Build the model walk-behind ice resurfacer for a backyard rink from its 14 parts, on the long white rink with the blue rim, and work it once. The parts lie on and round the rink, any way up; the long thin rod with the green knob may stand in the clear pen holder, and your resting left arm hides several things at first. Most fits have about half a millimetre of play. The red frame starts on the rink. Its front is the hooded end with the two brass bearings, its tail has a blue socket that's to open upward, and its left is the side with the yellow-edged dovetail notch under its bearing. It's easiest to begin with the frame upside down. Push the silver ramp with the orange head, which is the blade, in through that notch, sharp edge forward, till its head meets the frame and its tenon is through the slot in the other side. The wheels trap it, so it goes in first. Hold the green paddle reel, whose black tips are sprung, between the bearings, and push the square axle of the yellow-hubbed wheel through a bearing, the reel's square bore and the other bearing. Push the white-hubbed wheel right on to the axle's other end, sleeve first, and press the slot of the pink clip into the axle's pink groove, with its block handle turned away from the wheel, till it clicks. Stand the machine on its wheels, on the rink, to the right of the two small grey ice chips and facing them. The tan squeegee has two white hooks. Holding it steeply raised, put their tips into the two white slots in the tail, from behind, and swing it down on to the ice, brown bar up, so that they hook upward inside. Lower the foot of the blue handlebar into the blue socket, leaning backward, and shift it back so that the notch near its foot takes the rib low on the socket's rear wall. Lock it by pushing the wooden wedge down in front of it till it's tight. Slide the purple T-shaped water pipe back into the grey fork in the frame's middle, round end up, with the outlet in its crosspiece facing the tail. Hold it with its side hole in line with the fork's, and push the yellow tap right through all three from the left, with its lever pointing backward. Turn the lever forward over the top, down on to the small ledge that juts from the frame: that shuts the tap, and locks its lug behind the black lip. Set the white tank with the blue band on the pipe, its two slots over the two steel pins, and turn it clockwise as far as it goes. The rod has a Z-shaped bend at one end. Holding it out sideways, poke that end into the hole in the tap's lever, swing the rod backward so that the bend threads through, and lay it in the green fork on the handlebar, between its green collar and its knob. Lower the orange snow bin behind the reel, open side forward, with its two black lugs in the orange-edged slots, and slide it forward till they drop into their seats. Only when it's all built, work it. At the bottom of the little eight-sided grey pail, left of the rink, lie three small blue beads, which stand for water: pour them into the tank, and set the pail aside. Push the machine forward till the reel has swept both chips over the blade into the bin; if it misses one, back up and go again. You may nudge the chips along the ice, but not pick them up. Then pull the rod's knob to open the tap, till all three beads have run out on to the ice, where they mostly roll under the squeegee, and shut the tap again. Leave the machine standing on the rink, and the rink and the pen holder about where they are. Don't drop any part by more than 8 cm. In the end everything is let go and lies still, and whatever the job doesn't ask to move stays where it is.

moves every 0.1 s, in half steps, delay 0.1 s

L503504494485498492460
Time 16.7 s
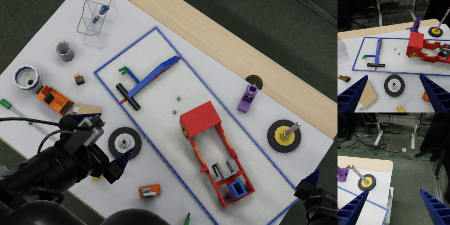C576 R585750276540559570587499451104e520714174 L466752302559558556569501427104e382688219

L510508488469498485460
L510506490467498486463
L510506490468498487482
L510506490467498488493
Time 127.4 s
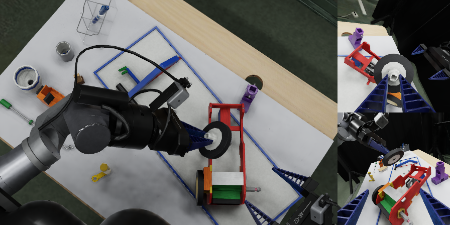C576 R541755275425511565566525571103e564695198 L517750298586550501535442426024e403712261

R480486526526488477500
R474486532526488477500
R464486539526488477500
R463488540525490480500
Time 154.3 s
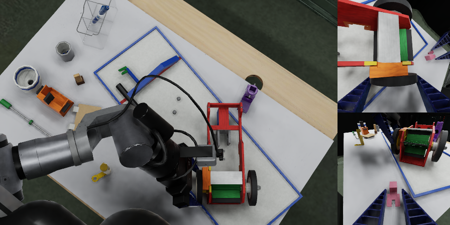C576 R524791237460529587591500541032e540704158 L512784273557577470498465406084e415712275

R496508514
R499508512
R499508512
R498508510
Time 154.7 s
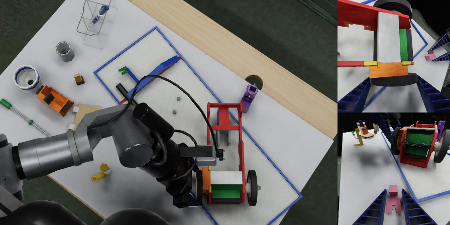C576 R523792239460529587591500541032e540705160 L512784273557577470498465406084e415712275

R499508507
R501506502499500498468
R504504500499500498468
R504504498499500498482
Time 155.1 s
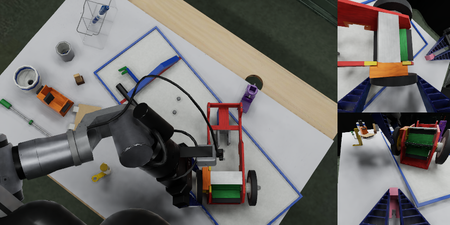C576 R522793241460529587591500541016e539706161 L512784273557577470498465406084e415712275

R504504498499500498485
R505504497497500499485
R505504497497500499485
R505504497
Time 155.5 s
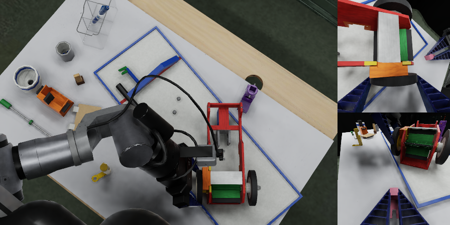C576 R522793241460529587591500541015e539706160 L512784273557577470498465406084e415712275

R503504496
R503504496
R503504496
R504504495
R504504495
R503504496
R503504496
R503504496
R503504496
R503504496
R503504496
R503504496
R517464493497506499490
R529426491497512499490
R545438494498524501490
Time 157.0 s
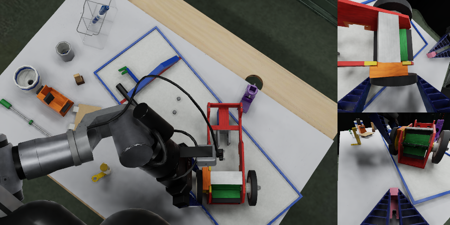C576 R525789240463532587592500539015e540703155 L512784273557577470498465406084e415712275

R557474497496534502490
R562496494491538500490
R559498500489538501490
R548494509491536505490
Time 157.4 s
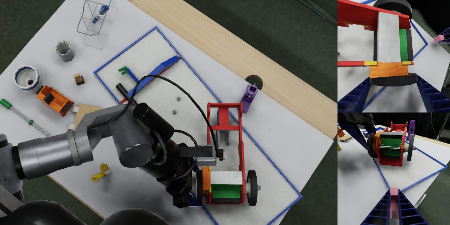C576 R537785238485537592599502516015e538696144 L512784273557577470498465406084e415712275

R545496512490536507490
R538496516489536508490
R534494521490536510490
R531494524489534513490
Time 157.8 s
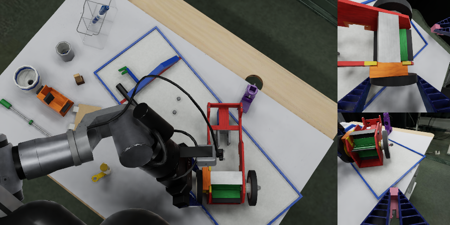C576 R546786240507546589599507489015e530696141 L512784273557577470498465406084e415712275

R529496525487534514490
R527494529488532516490
R523494531490530519490
R524494532491528521490
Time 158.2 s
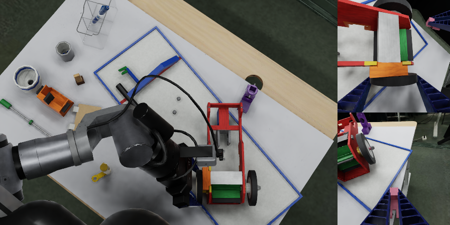C576 R551787244522559578591516462015e523699143 L512784273557577470498465406084e415712275

R524492537492528523490
R524494537491526525490
R524494537492524527490
R524492537494522528490
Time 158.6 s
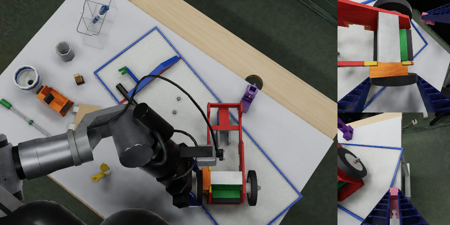C576 R555787249524568569579527445015e523702147 L512784273557577470498465406084e415712275

R522492538495520530490
R522494538498518530490
R524496537498516530490e542512541
R522500533499514532490e546508539
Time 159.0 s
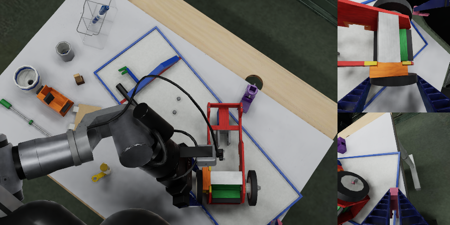C576 R558787256517576563562541433015e532705155 L512784273557577470498465406084e415712275

R522496538503514535490
R522498536504512534490
R518498538506512533490
R513500541509510534490
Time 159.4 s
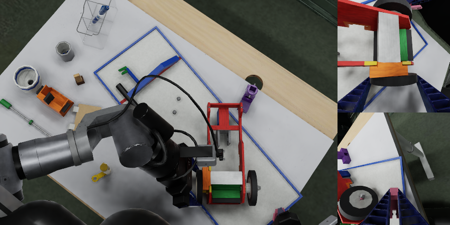C576 R561788263502578563543556429015e542706163 L512784273557577470498465406084e415712275

R508498545511508533490
R502500546511508533490
R493500551513508534490
R484500556516508534490
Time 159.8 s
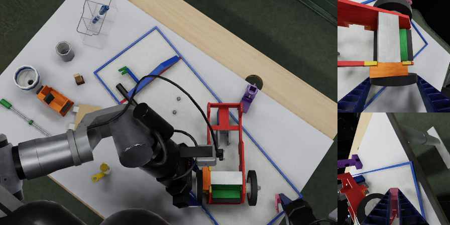C576 R561788272486571569523570432015e548706172 L512784273557577470498465406084e415712275

R483500554516508530490
R490500537510506519490
R486504525507504512490
R480504522505502509490
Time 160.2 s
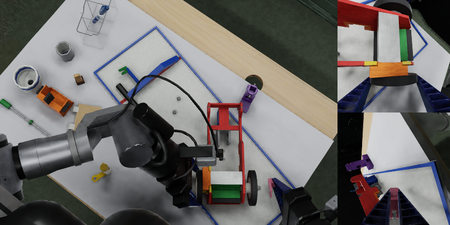C576 R557788280476561575508579439015e546708182 L512784273557577470498465406084e415712275

R478504518505502509490
R486500516506502506490
R487500514505502504490
R490498515
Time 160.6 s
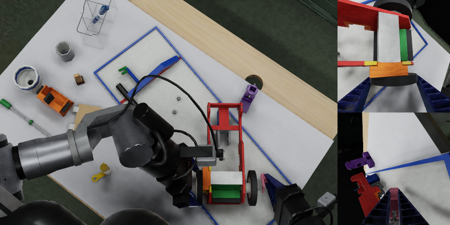C576 R552790283474558577503580441015e544710186 L512784273557577470498465406084e415712275

R490500512505502504490
R491500514505502504490
R490500512503502505490
R495496512
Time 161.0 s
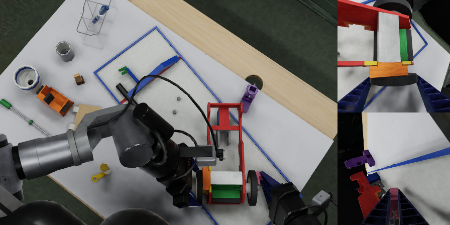C576 R550790284473556578501582442015e543710187 L512784273557577470498465406084e415712275

R499496507
R503496505
R503496505
R503496505
R501496506
R501496506
R503494505
R503494505
R503496505
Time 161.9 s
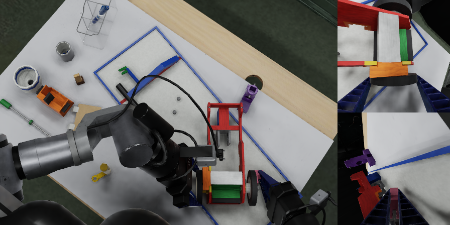C576 R549790285472555579500582443015e542711188 L512784273557577470498465406084e415712275

R503498505
R503496505
R503494505
R503494505
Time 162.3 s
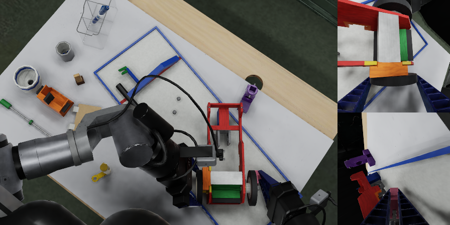C576 R549791285472555579500582443015e542710188 L512784273557577470498465406084e415712275

R503496505
R503496505
R503496505
R503494505
R503496505
R502496504
R502496504
R500498504
R501498502
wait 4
R498498501
R495498498
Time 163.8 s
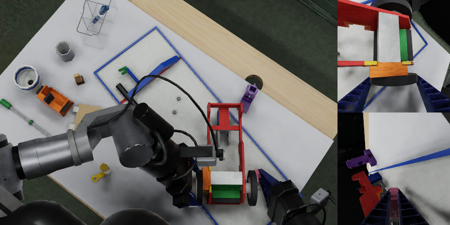C576 R549790286472555579500582443015e542711188 L512784273557577470498465406084e415712275

R494500497
R493502495
R497500495
R499500494
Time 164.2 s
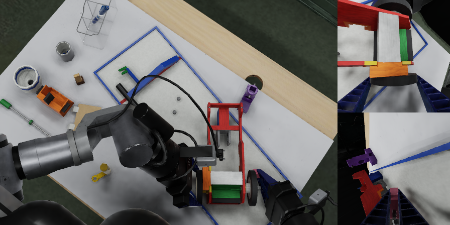C576 R548789285472554579499582443015e542711187 L512784273557577470498465406084e415712275

R497498495
R494498494
R496498493
R499498494
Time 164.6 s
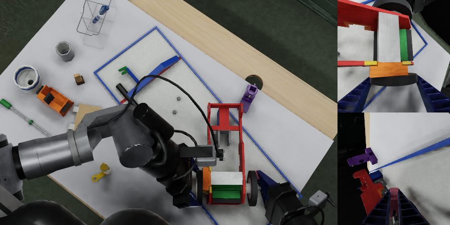C576 R548789284473555579500582443015e541711185 L513784273557577470497465406084e415712275

R498498492
R497498490
R495498491 L497502504
R494496489 L497502506
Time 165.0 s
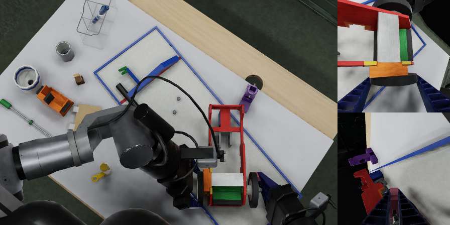C576 R548788283473554579500582443015e541711183 L513783272557576469497465406084e415712275

R494496489 L497504506
R493498488 L498504508
R494502489 L496504509
R495502496 L498502505
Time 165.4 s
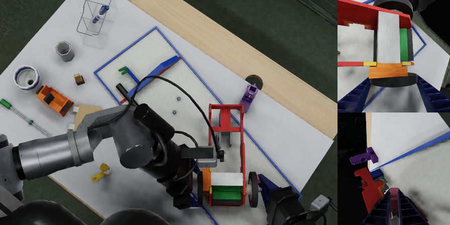C576 R548787282473554579500582443015e541711181 L513784273557577470497465406084e415712275

R496502497 L499500503
R496502497 L500500500
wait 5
R497502499500500500515 L500500500500500500517
R497502499500500500515 L500500500500500500516
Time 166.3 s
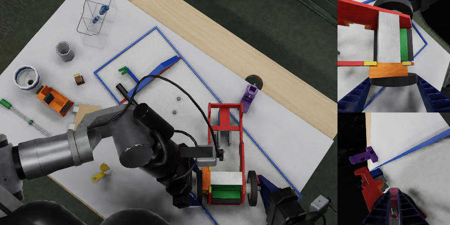C576 R548787282473555579500582443016e541711181 L513784273557577470498465406085e415712275

R500500500500500500511 L500500500500500500513
hold
hold
hold
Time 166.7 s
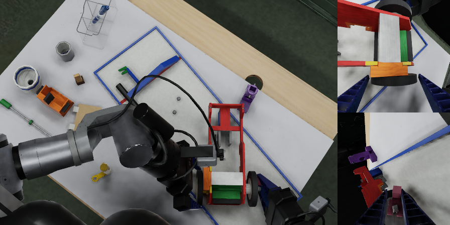C576 R547787281473555579500582443029e541710181 L513784273557577470498465406099e414712276

hold
R519490492498500505500 L486476508501498502500
R536482483495502512500 L472450515501496502500
R550478480492504511500 L468438521501496502500
R530484488497502506500 L480460513
R511486494497502511500 L498456508499492503460
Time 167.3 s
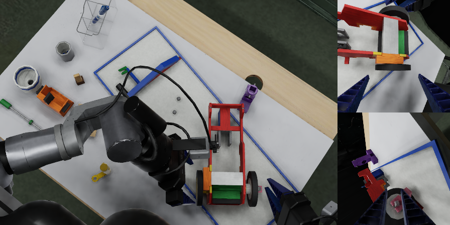C576 R553784278470556577494580440029e546709180 L508775276556578472501465406099e410710277

R496484493492502518500 L501442506498484508460
R500482491488504520500 L506426511499482507460
R498486496493502513500 L506450508500490504465
R497486495494502514500 L506452508498488505477
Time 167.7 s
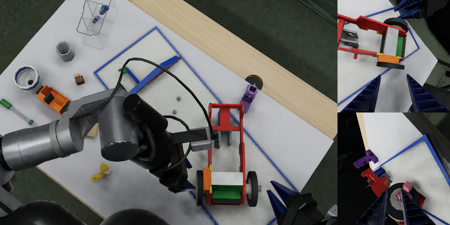C576 R553781276465557575483574435029e548707180 L508763278555580476513464408046e410710278

R494480492491502521500 L506440511497478511491
R498482492491504521500 L513432511500480509500
R495478491488504524500 L514432513499478512500
R492476486485504531500 L513430516498472513500
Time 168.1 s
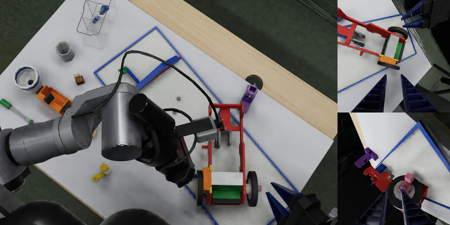C576 R552778274458556571470566431029e551706181 L509752280550584482530464412030e415709281

R498482492492502518500 L513450511499482507500
R498484492490504519500 L510460510500482509500e532482539
R492476489485506531500 L508456514497472515500e546474552
R493472488484506534500 L513456516498470517500
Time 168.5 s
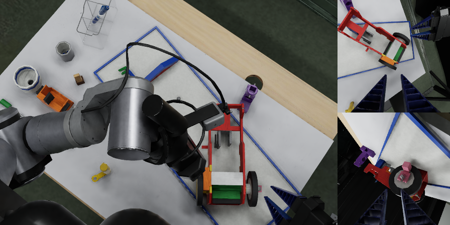C576 R550773272449553568457552426029e553704181 L510742282545589489549465420030e424708287

R494472485483506532500 L512466514498468517500
R494472485483506532500 L512480514497468515500e544466544
R492472486484506534500 L511490517497470515500e533452557
R492474486484506534500 L509506520497470520500
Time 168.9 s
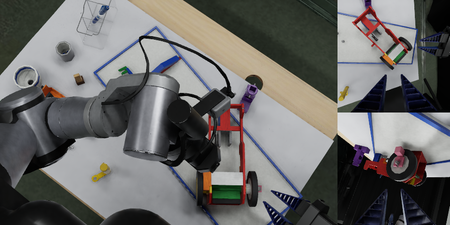C576 R548767268440548564443530423029e556703183 L513735285536593496571470436030e435702295

R494474485484506534500 L509516518497468520500
R494472485484506534500 L509530513496468518500
R495472487483506532500 L508540514496468518500
R495472487485506531500 L506554515495468521500e524482510
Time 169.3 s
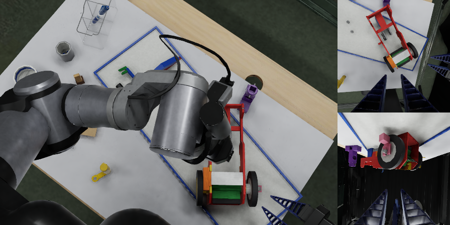C576 R546762265431539561435504424029e558702185 L515739289524597501588479457030e442697299

R495470487486506533500 L507562517495468521500e524480512
R495474487485506531500 L505568518498470517500
R497476490486504528500 L505572513497472515500
R498482492491504521500 L502558508496478514500
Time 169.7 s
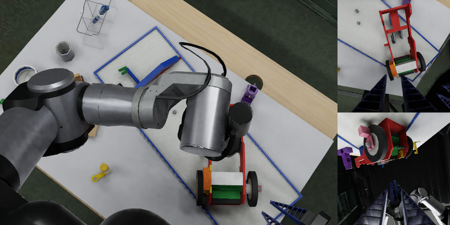C576 R544756262425530559434480427029e558701186 L517752292511599502597489479030e447695300

R497482495492504518500 L500558509498480513500e519486506
R494482492491504521500 L505566509498480510500e522484507
R495482491491504521500 L499572514499480514500
R497490495494504514500 L499546507498486510500
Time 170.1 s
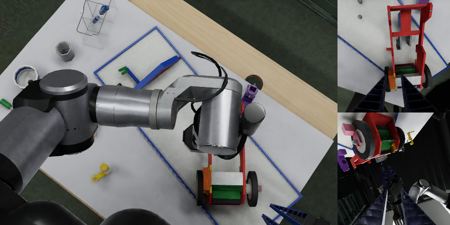C576 R543752260423523559437465431029e558701186 L518765293503600500600497494030e451694299

R496484493492504520500 L500516504
R493474488485506531500
R494472485484508534500 Le500484516
R493472483484506534500 Le500480521
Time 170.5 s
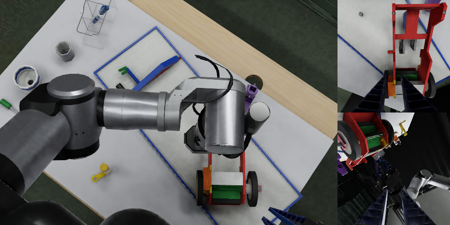C576 R542748258421514560443448437029e557702185 L518769293500600499600500498030e454694297

R492474486485506531500 L497500506
R494478489488506524500e499498473
R494484489492504518500e502496478
R495496491494500510500
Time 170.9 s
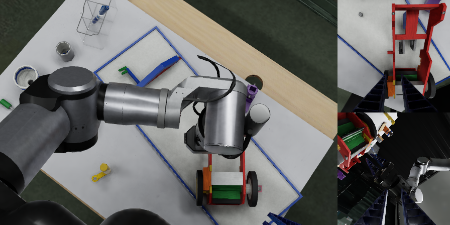C576 R541743256422503563453431445029e556703180 L518769294500600500600500498030e454692300

R497494495496502509500
R498490496493502513500 Le499486512
R497490495493502513500 Le500486513
R500490496495504512500 L500500504
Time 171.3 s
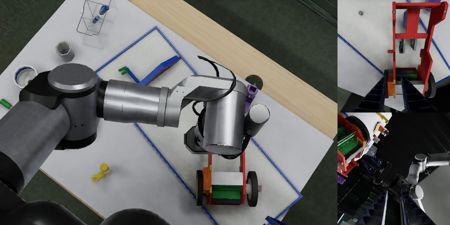C576 R540741254422500563459425449029e555703178 L518769294500600500600500499030e454691300

R499490494495504512500
R500494496496502509500
Re508492494
Re509492495
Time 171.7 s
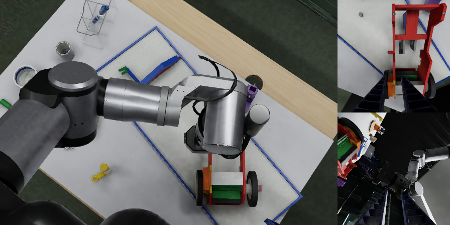C576 R539739253423496564464420452029e555703176 L518769294500600500600500498030e454690301

hold
hold
R504500503
hold
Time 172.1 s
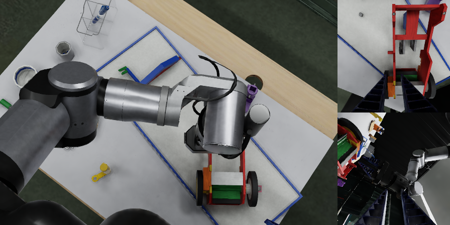C576 R539739253423496564464420452029e556702176 L518769294500600500600500498030e454690301

hold
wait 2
L500508500
L502516499
L501520497
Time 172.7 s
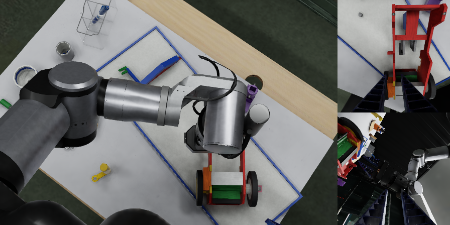C576 R540739253423496564464420452029e556702176 L518770294500600500600500498030e454690301

L499520498
L499520498
L499514498
L497514499
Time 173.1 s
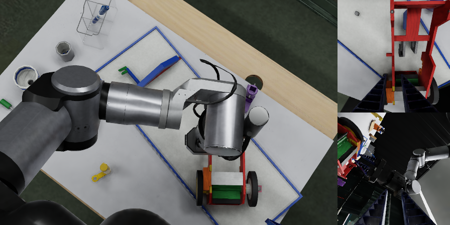C576 R540739253423496564464420452029e556702176 L519773294500600500600500498030e455691299

L498518501
L497520499
L499516498
L499514498
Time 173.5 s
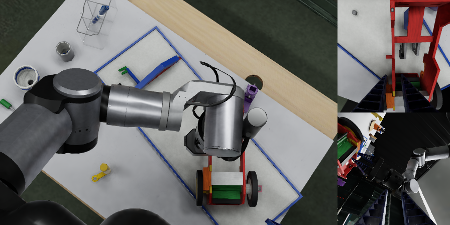C576 R540739253423496564464420452029e556702176 L519776294500600500600500498030e455692299

L500514500
L498514501
L497514499
L497510499e502494504
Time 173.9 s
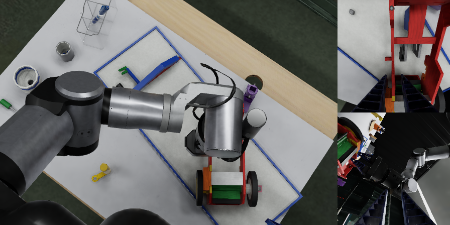C576 R540739253423496564464420452029e556702176 L519779294500600500600500498030e456692298

L499506498500502500470e503492505
L500500504500502500470
L499500503500500500485
L499500503500500500495
